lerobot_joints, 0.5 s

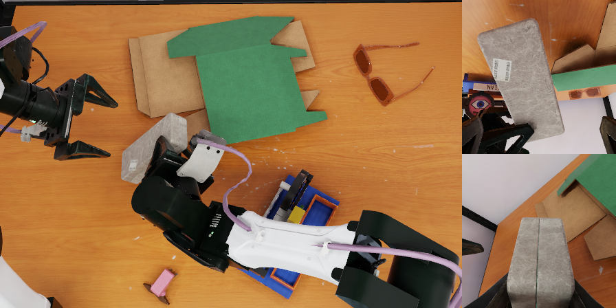R joints 66 113 70 14 47 69, 312 113 144, 91 26 -33, -5 -72 -69, 36. L joints 7 106 89 -78 45 -77, 340 223 158, 1 -70 -71, 100 -5 7, 90. Camera -7 -6 850, 40 2 -92, 0 -100 -2
{"right_j1.pos": 66.4, "right_j2.pos": 112.9, "right_j3.pos": 69.5, "right_j4.pos": 13.9, "right_j5.pos": 47.1, "right_j6.pos": 69.5, "right_grip.pos": 38, "left_j1.pos": 6.7, "left_j2.pos": 106.1, "left_j3.pos": 89.1, "left_j4.pos": -77.9, "left_j5.pos": 44.7, "left_j6.pos": -77.0, "left_grip.pos": 96}

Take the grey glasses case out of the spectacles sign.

{"right_j1.pos": 68.3, "right_j2.pos": 119.9, "right_j3.pos": 73.9, "right_j4.pos": 27.5, "right_j5.pos": 55.9, "right_j6.pos": 65.1, "right_grip.pos": 0, "left_j1.pos": 7.0, "left_j2.pos": 108.3, "left_j3.pos": 92.5, "left_j4.pos": -80.2, "left_j5.pos": 42.0, "left_j6.pos": -80.4, "left_grip.pos": 97}
